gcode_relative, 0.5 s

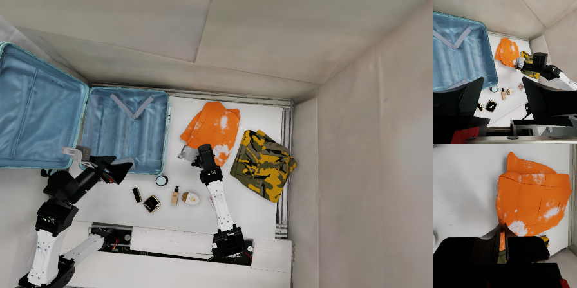R 432 -128 90, 40 41 -82, 90 -37 25, 9. L 360 162 370, 79 -44 -42, -22 -85 47, 95. Camera 321 -192 1170, 16 1 -99, 9 -100 1

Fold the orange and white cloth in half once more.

T1 G91 G1 X-3.2 Y1.2 Z1.3 A0.0 B0.0 C0.0 S0.0
